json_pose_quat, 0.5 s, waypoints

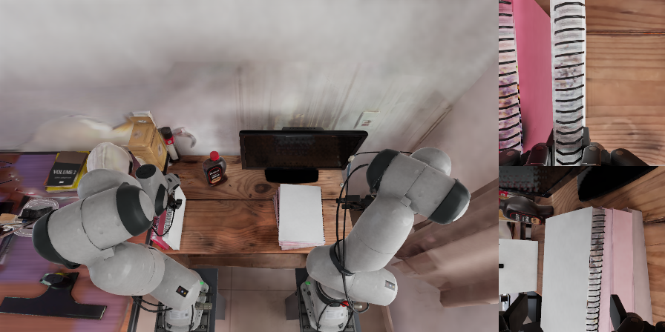R 337 -386 206, 20 83 -53, 0 -54 -84, 80. L 323 376 185, -1 2 -100, 0 -100 -2, 26. Camera -120 7 1327, 51 1 -86, 0 -100 -1
{"right": {"position": [0.337, -0.386, 0.206], "rotation": [0.478, -0.872, 0.051, -0.089], "gripper": 0.080}, "left": {"position": [0.323, 0.376, 0.185], "rotation": [0.008, -1.000, 0.000, 0.005], "gripper": 0.026}}

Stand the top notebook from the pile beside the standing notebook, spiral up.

{"right": {"rotation": [0.478, -0.872, 0.050, -0.090]}, "left": {"position": [0.325, 0.375, 0.186], "rotation": [0.006, -1.000, 0.000, 0.001], "gripper": 0.000}}
